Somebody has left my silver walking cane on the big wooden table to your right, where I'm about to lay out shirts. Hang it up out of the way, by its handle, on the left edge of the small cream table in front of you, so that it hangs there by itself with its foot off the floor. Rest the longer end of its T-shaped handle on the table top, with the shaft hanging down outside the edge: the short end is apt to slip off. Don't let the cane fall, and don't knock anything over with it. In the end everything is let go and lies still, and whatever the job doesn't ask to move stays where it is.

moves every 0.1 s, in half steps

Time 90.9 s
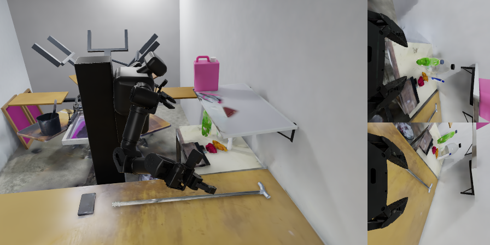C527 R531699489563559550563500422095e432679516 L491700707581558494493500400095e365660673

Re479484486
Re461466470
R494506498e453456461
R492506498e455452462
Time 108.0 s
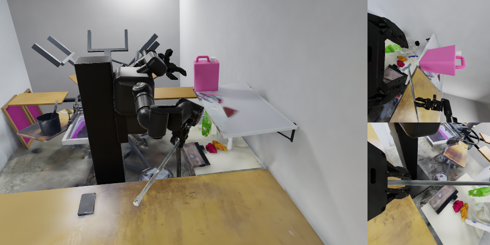C527 R488702577480588543588535467020e473617485 L502641699570538439433504426090e383647721

R496484522503492503490 L501470496501506496500
R496484522503492503490 L501468496501506496500
R498486520504490501490 L499468496501508496500
R496488520503492503490 L501470496501508496500
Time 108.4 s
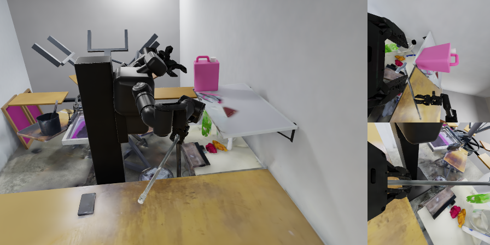C527 R486699581476587544589538474020e478615487 L502635698567537436429505429090e386645724

R498488522503492503490 L501470496501506496500
R497486524503492503490 L499468496501506496500
R497484524503494503490 L497468495503506497500
R497484524503494503490 L499468496503508497500
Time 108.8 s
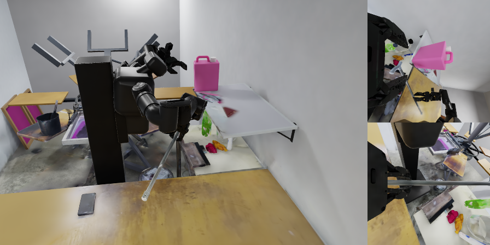C527 R485696586471585544589541479020e484613489 L502629697565536433426508433090e389643727

R499484525505492504490 L499468496501508496500
R499484527505492504490 L499470496501506496500
R501486525504494501490 L497470495501506496500
R497486524503494503490 L497470495503506497500
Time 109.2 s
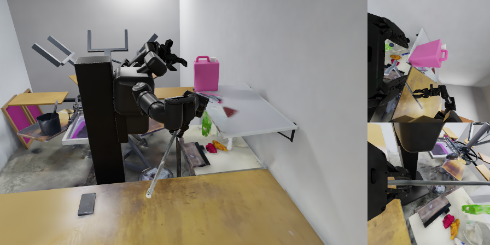C527 R485693591467583546589543485020e488612492 L502623696562535430423510437090e392640730

R497486524503494503490 L499470498503506497500
R499486527505496504490 L497468497503506497500
R499486527506496502490 L497468497503506497500
R499486525505496504490 L497468495503506497500
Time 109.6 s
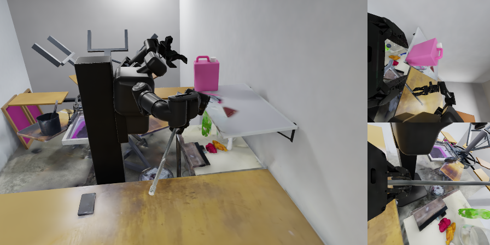C527 R484690596464581547588546489020e492610495 L501618695560536428421513440090e394637732

R497484526505496504490 L497470495
R499484527506496502490 L495470494503504497500
R499486527506496502490 L497468495503506497500
R499486525503496503490 L497470497503506497500
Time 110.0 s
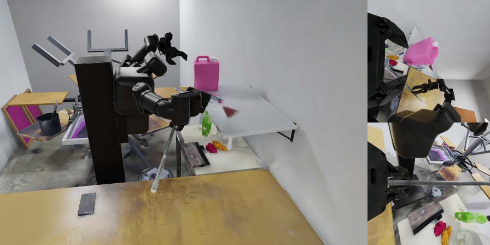C527 R484687601461578549588547494020e496609497 L501612694558536427419515444090e397634734

R497484524505496504490 L497470497
R499484525508498502490 L495470496502504499500
R501484525506498500490 L495468494503504497500
R499484525506498502490 L497468495503504497500
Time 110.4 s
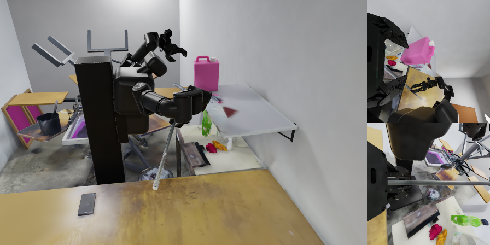C527 R483684606460575552587549497020e498608500 L500606693556537426417517446090e400631736

R499484527508498502490 L495470496503504497500
R499484527508498502490 L495470496504504499500
R497484524506498502490 L495468494504504499500
R495484524506498502490 L495470494
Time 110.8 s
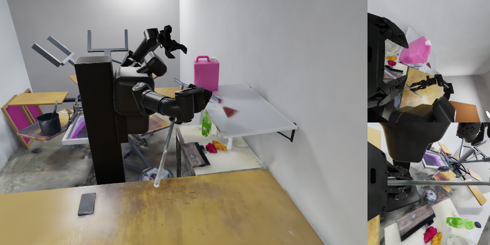C527 R483680611458573555587549501020e500607501 L499601692554538425416519449090e403627738

R497484524508500500490 L495470496503502497500
R499482525510500501490 L493470496
R498482522510500503490 L493468494505502497500
R498482522508500500490 L493468494505502497500
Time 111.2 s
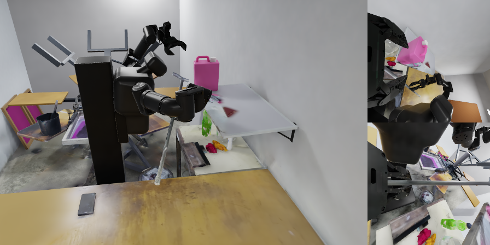C527 R483676616458569559587549504020e500607502 L498595691554540425416521451090e406624739

R498482522508500500490 L495468494505502497500
R497480524510500501490 L495470496
R497480524510500501490 L495470496505502497500
R496484522508500500490 L495470496
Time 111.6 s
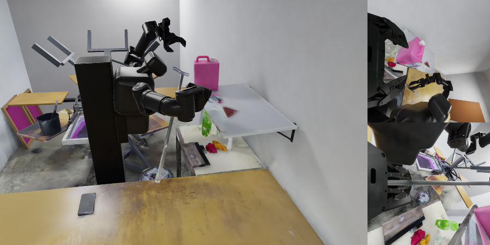C527 R482672620459565564587548508020e501607502 L497589690553541426415523452090e410620740

R496484520508500500490 L493470494504500499495
R496484520508500500490 L493470494504500499495
R498484520511502499490 L494468492
R498484520511502499490 L493470494503500497500
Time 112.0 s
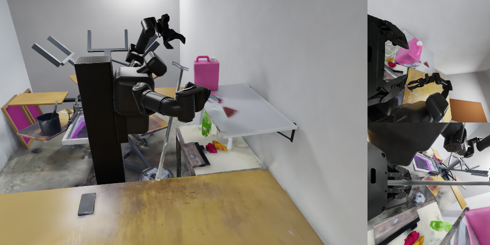C527 R482669625459561568588547510020e501607502 L496584689553543427415524453085e413615741

R501484519508502500490 L492470493505500497500
R503484520509502498490 L494468492505500497500
R501484519511502499490 L494468492505502497500
R499484518510502501490 L493472494
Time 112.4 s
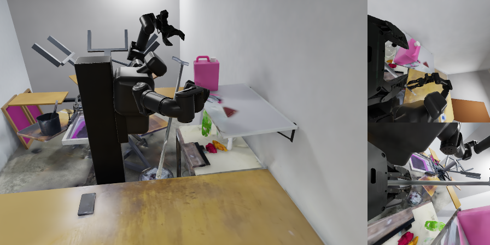C527 R482665628461556573588545513020e500608502 L495578687553545428415527454085e416611741

R499486516510502501490 L492472491502500499500
R501486517509502498490 L492470491505498497500
R501486517509502498490 L493468490505498497500
R501486517511502499490 L491470489
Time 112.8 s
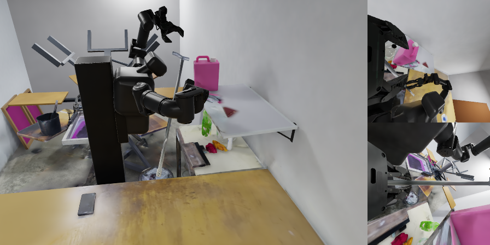C527 R482662632462552577589543515020e500609501 L493573686554546430416528454085e419606741

R501488517511502499490 L491470489504500499500
R501486517510502501490 L492470491
R501486517508502500490 L493470490505500497500
R501488517509502498490 L492472491
